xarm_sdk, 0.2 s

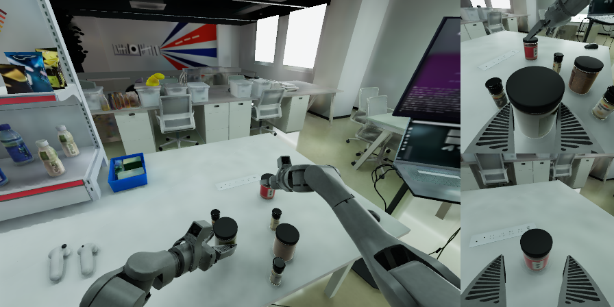R 762 -193 150, 75 4 -66, 5 -100 0, 115. L 473 42 116, 66 -50 -56, -60 -80 -1, 85. Base. Camera 46 26 716, 87 -1 -49, 0 -100 1
right.set_servo_cartesian([762.5, -192.8, 149.6, 179.6, -49.1, 3.2])
right.set_gripper_position(813)
left.set_servo_cartesian([473.4, 41.5, 115.8, -179.4, -55.8, -37.6])
left.set_gripper_position(602)
base.move(0.0, 0.0, 0.0)

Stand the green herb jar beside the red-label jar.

right.set_servo_cartesian([762.7, -192.6, 149.7, 179.6, -49.1, 3.3])
right.set_gripper_position(825)
left.set_servo_cartesian([473.5, 40.9, 122.8, -179.6, -55.9, -37.4])
left.set_gripper_position(388)
